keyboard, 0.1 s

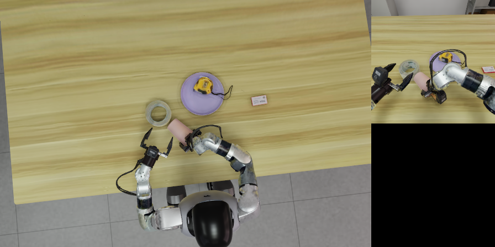R 10 1372 30, -27 94 21, 72 6 69, 74. L -96 1238 37, 41 12 90, -91 -3 41, 84. Camera 1412, 0 100 7, 100 0 0

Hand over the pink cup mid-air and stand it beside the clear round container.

R> d1 r10 s1 k3 e3 j2 x40
